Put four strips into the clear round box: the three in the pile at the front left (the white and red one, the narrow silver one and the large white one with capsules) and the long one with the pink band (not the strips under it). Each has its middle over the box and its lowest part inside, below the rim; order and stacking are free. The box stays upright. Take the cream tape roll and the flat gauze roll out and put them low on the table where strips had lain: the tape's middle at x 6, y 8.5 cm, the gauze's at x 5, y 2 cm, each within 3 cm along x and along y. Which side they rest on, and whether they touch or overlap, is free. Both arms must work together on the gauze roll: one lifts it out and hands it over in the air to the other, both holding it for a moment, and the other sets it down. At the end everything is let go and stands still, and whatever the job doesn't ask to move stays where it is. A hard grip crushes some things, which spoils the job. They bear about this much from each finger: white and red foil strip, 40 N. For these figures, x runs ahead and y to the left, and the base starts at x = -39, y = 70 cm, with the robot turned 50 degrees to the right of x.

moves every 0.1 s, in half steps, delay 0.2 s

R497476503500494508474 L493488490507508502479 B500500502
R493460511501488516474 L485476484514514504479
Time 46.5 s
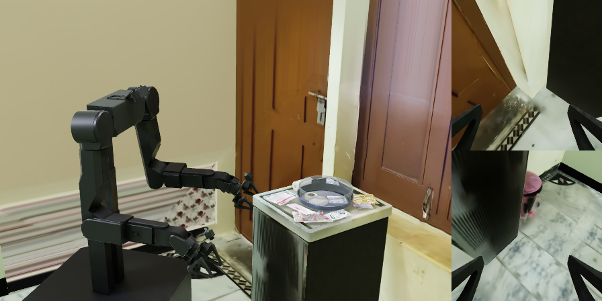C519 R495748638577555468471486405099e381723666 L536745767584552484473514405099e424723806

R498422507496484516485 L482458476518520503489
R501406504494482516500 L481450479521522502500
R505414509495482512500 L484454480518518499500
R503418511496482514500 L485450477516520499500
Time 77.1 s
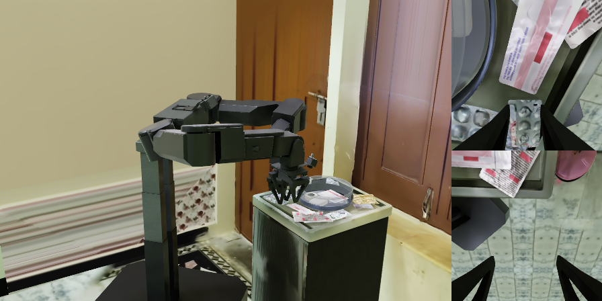C519 R551667615500600500555500417073e483602576 L553695664507600494435499424034e566626733

hold
L500472500
L500444500
L508402498
L517374493496502495500
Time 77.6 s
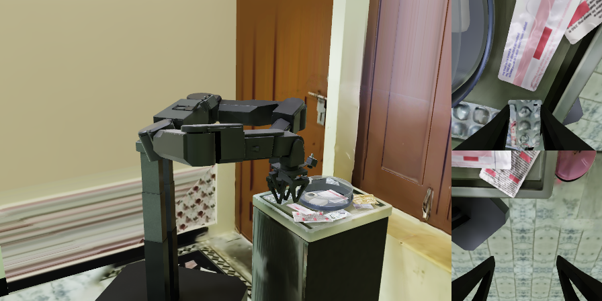C519 R551667615500600500555500417073e483602576 L552693665505600495435500424034e566623733

L544400495494504495500
L569436500495502497500
L587464512498494499500
L596476515499492496500
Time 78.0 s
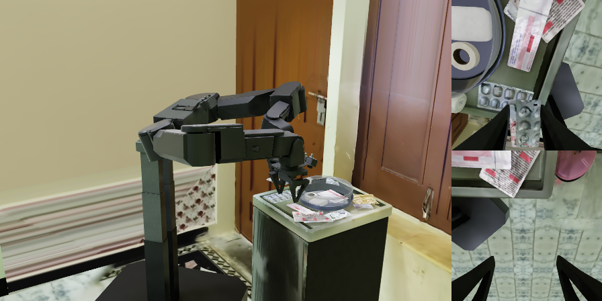C519 R551667615500600500555500417073e483602576 L554675663504600494429499429034e564609736

L597480511499494496500
L600490514499494496500
L575492513497492497500
L573490514498492499500e493480512
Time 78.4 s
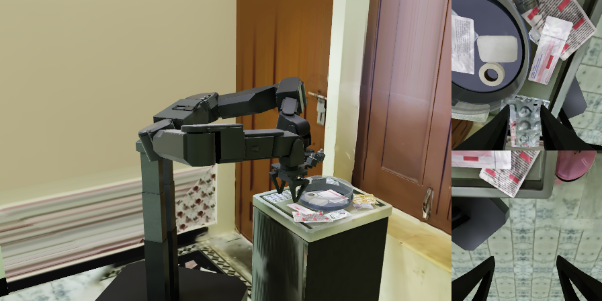C519 R551667615500600500555500417073e483602576 L567673665505600494428499431034e563606740

L579492512e493478506
L603486517500494494500
L576484511498492494500
L574490516499492498500
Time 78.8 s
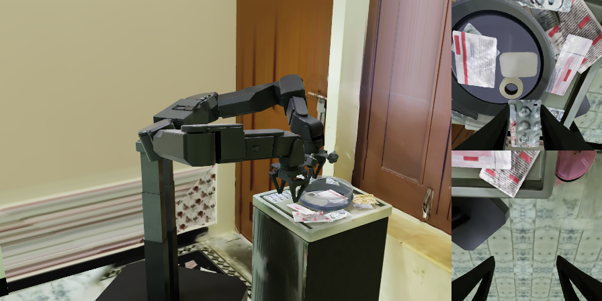C519 R551667615500600500555500417073e483602576 L578674666504600494426498432034e563605741

L579496514
L599500519497494497500
L569504515498492499500e498496492
L546534515501492502500e500508487
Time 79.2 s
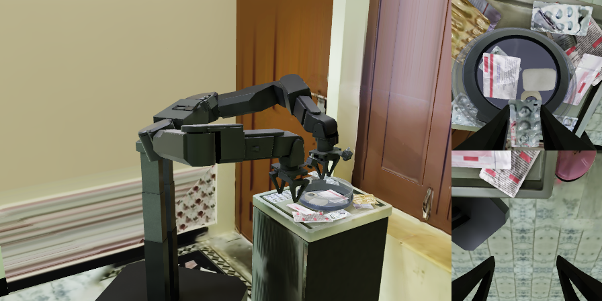C519 R551667615500600500555500417073e483602576 L591672667505600493425499434034e563605741

L541548513
L534532502
L518544505
L510544505
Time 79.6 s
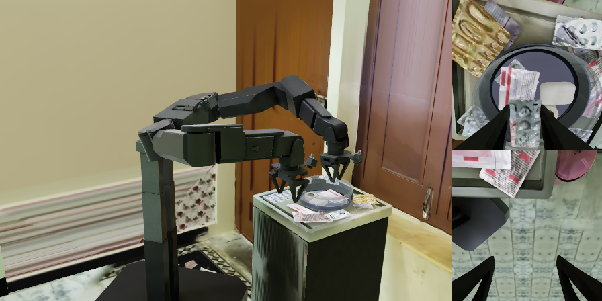C519 R551667615500600500555500417073e483602576 L599677668505600493426499432034e563607740

L507544504
L506536505
L507530504
L509524503
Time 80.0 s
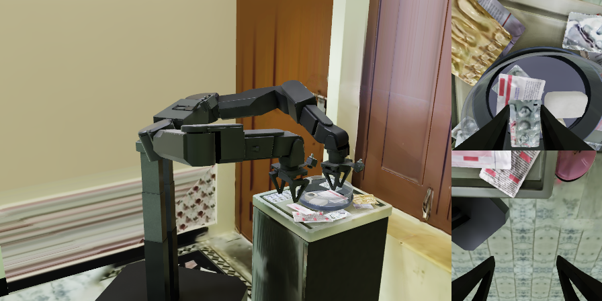C519 R551667615500600500555500417073e483602576 L599684668505600493427499432034e565611739

L509522503
L507518504
L507516504
L509518503e500502494
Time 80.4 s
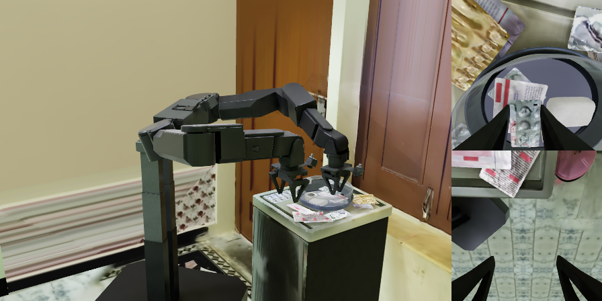C519 R551667615500600500555500417073e483602576 L599688668505600493427499432034e565613738

L507522504e500504494
L506518505
L509506502
L507506504
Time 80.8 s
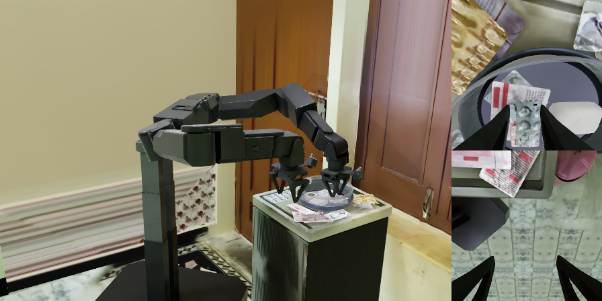C519 R551667615500600500555500417073e483602576 L599691668505600493427499432034e565614737

L507506504
L507506504
L507506504
L505504503
L502502501
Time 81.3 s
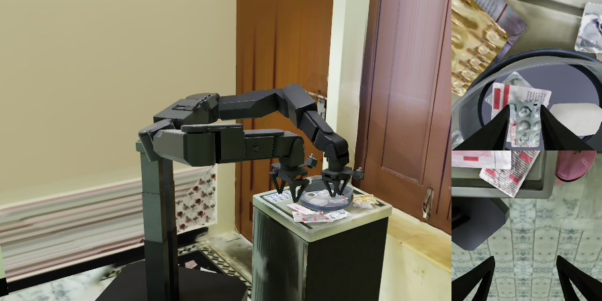C519 R551667615500600500555500417073e483602576 L600691669505600493427499432034e565614737

hold
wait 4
L500500500500500500514
L500500500500500500508
hold
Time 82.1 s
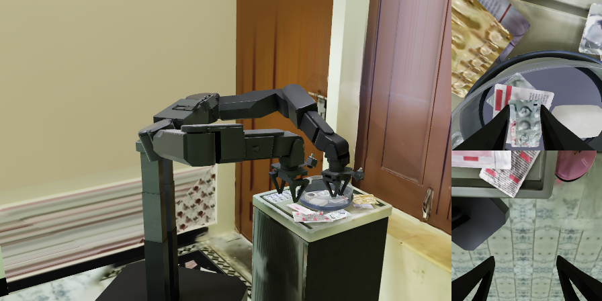C519 R551667615500600500555500417073e483602576 L600691669505600493427499431038e565614737

hold
hold
hold
L500472500
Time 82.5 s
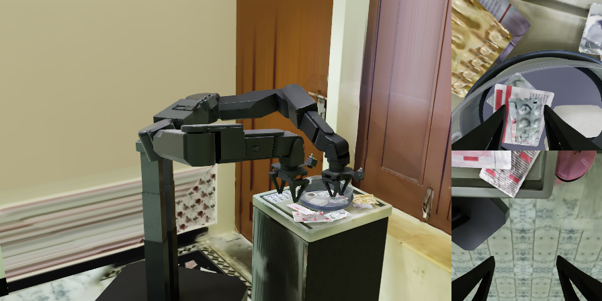C519 R551667615500600500555500417073e483602576 L600691669505600493427499431043e565614737

L500444500
Re501478510 L499418504500498500500
Re501474512 L500398508499496498500
R499498496 L495398510499496498500
R501506516 L481426533501496502500
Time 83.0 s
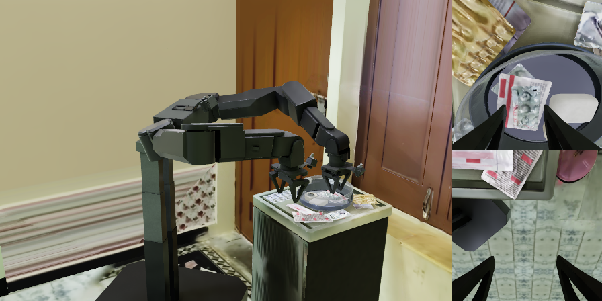C519 R551667615500600501555501417073e484600577 L600685670503600496428499430043e564610738

R500508535 L470450555501496504500
R498512551 L462464570501498504500
R491512540 L473472543
R488516552 L470476540501500502500
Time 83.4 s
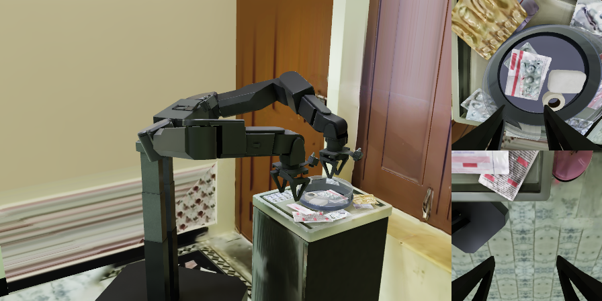C519 R552667616501600499553499415073e485598579 L597674677501600498432499427043e562602744

R490516565 L463480551503498503500
R488518587501494504500 L458480569503498503500
R489512562501494502500 L473480550
R491512559501494502500 L471484544501500502500
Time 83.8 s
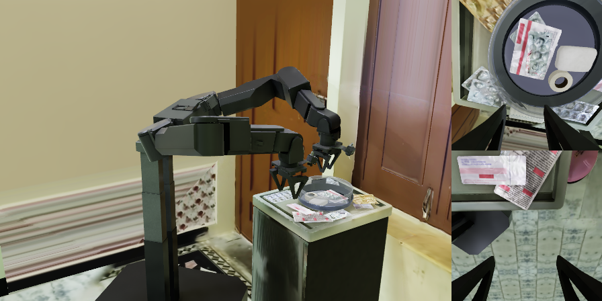C519 R552669626500600499552499415073e490597582 L591672686499600500433499425043e561600753

R493514567 L467486550502500501500
R489518584501494502500 L465482565502498501500
R489514560501492502500 L476482545
R487512554 L474484539501500502500
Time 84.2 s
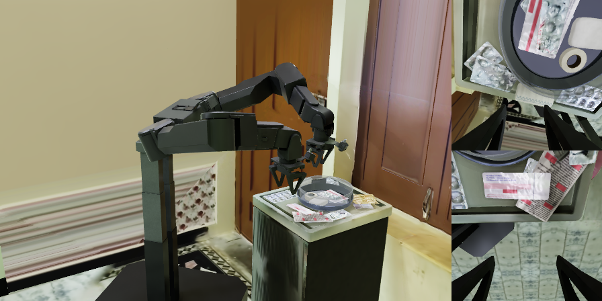C519 R552670638500600499552499415073e497596587 L586671696497600501435499424043e560598762

R492514563e537486539 L471486544502500501500
R489516582e549488554 L467484558502498501500
R487512556499494502500 L478484538
R490512551 L477484534501500502500
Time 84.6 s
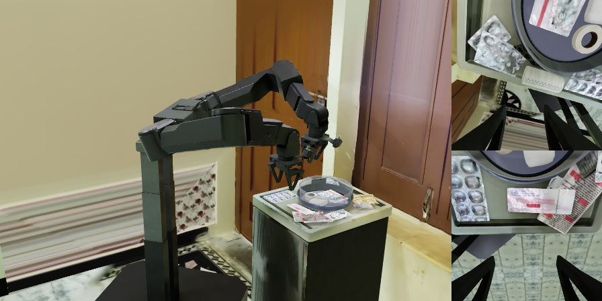C519 R552672649500600500552500415073e504595593 L582671704495600503437499423043e557596770

R492516559 L473486541
R491518576 L473484550501498502500
R489512555 L479486535
R491510540 L483486526502500499500
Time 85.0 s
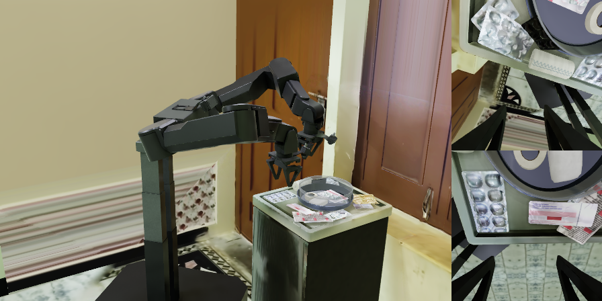C519 R551674661500600500552500415073e511595601 L578670712493600504438499422043e555595777

R492510536e522516518 L482486524
R492512538e525520520 L484486523500500500500
R492512536 L485488521
R493506525 L489488518
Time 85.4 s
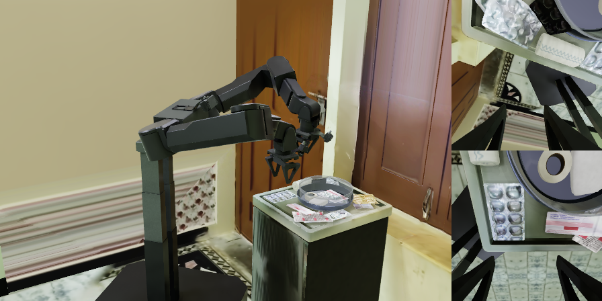C519 R551675669500600500553500415073e517596607 L576669717492600506439500421043e553594781

R495504520 L490486515
R494506516 L491486513499498498500
R496508516 L491488513
R497508518e512512511 L489488514
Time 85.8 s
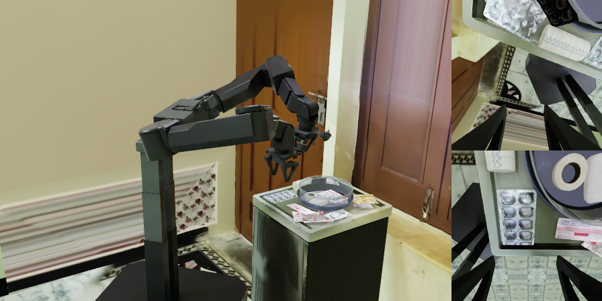C519 R551676674500600500554500416073e520598610 L574669720492599506439499421043e551594784

R497508518e514514511 L489488514
R497506511 L493488510
R499504502 L493490506
L495490504
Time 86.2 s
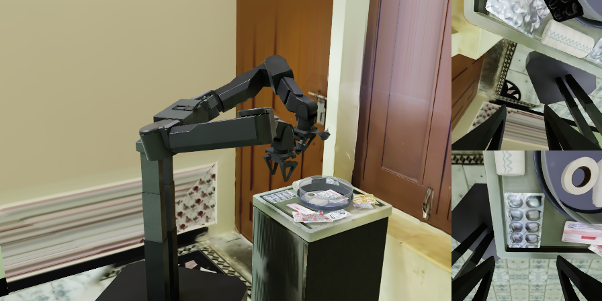C519 R550677677499600500554501416073e522600611 L573669721491599506440500420043e551594785

L495490504
L495490504
L497488503
L497490503
L499494502
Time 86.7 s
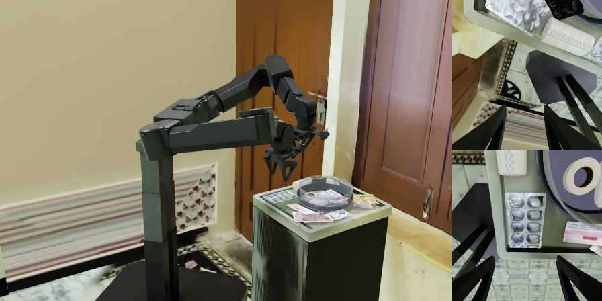C519 R550677677499600500554501416073e522600612 L573668721492599506440500420043e550594786

hold
hold
hold
R499530498499502498500
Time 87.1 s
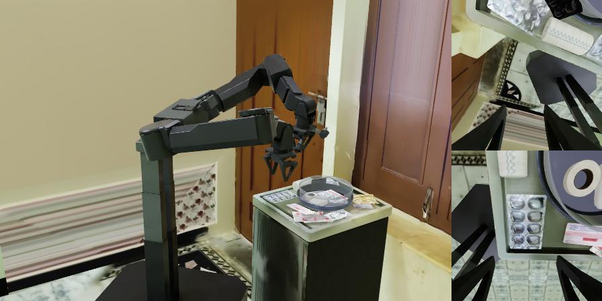C519 R550677678499600501555501416073e523601612 L573668722492600506440500420043e550594787

R499554496499504498500
R491554496
R485552498
R494540500
R492534500
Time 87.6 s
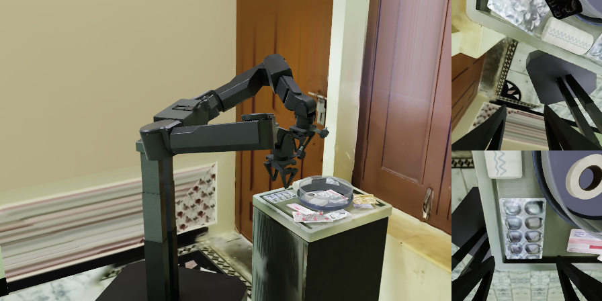C519 R551684677501600501552500415073e524605612 L573667722492600506440500420043e550593787

R491532498e510532497
R496526499e508530498
R490526503
R496518501
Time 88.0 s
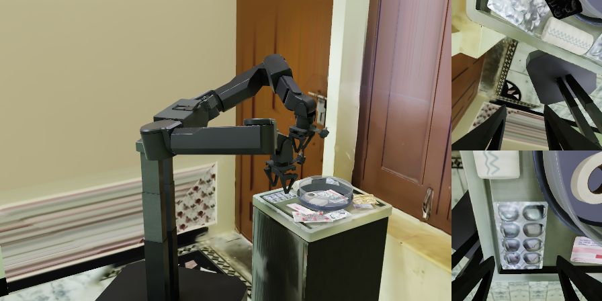C519 R551689677501600500553499415073e526608613 L573667722492600506440500420043e550593787

R498518501
R496520499
R496522499
R498522499
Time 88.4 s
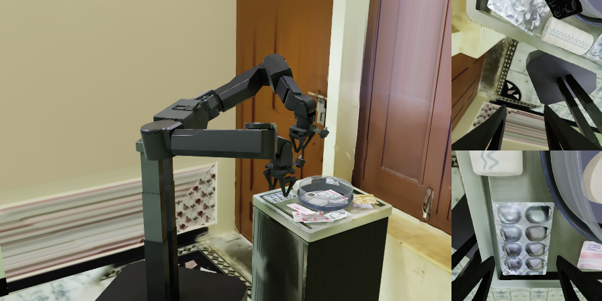C519 R550692677501600501553500415073e527611612 L573667722492600506440500420043e550593787

R498518499
R498512499
R498506499
R498506501
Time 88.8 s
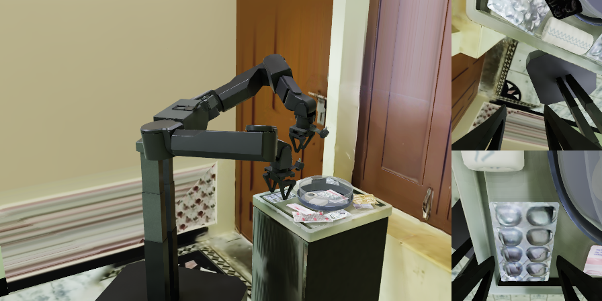C519 R550695677500600501553500415073e527613613 L573667722492600506440500420043e550593787

R498506501
R500506500
R498506499
hold
hold
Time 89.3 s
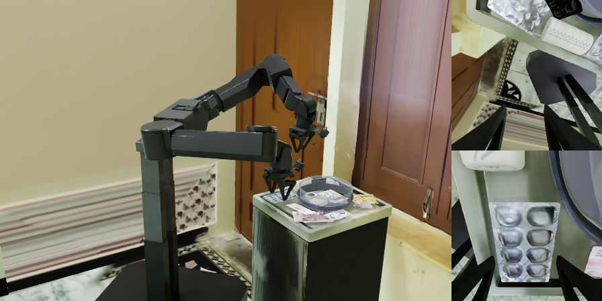C519 R550695677500600501553500415073e527613613 L573667722492600506440500420043e550593787

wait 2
R500500500500502500495
R500500500500502500495
R500500500501500502492
R500498500501500502492
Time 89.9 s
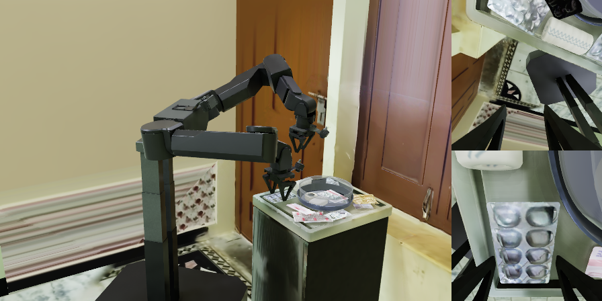C519 R550696677500600500553500415069e528614613 L573667722492600506440500420043e550593787

R500498500500500500492
R500498500500500500492
R500498500500500500495
R502498499500500500495
